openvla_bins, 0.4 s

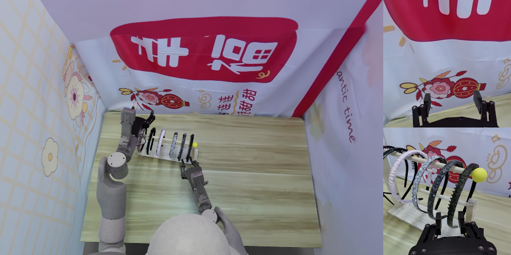R -18 145 1180, -33 -80 51, 94 -32 12, 28. L -193 -60 1089, 19 -74 64, 98 19 -7, 71. Camera 1258, 0 -42 -91

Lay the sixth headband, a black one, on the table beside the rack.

128 127 127 128 128 129 0 128 128 128 128 128 128 255
